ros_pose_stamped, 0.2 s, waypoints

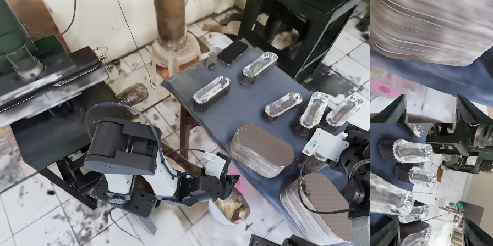R 288 -272 266, 86 -3 -52, 52 -2 86, 59. L 181 -42 43, 73 -53 -43, -34 -83 43, 44. Camera -120 1 790, 49 19 -85, 36 -93 0
right_pose: {position: {x: 0.2880, y: -0.2718, z: 0.2665}, orientation: {x: 0.625, y: 0.606, z: 0.342, w: 0.354}}
right_gripper: {position: 0.0595}
left_pose: {position: {x: 0.1814, y: -0.0420, z: 0.0433}, orientation: {x: 0.845, y: -0.051, z: 0.450, w: 0.284}}
left_gripper: {position: 0.0445}

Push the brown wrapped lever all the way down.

right_pose: {position: {x: 0.2879, y: -0.2717, z: 0.2663}, orientation: {x: 0.625, y: 0.606, z: 0.342, w: 0.354}}
right_gripper: {position: 0.0601}
left_pose: {position: {x: 0.1695, y: -0.0140, z: 0.0531}, orientation: {x: 0.858, y: -0.057, z: 0.440, w: 0.258}}
left_gripper: {position: 0.0645}
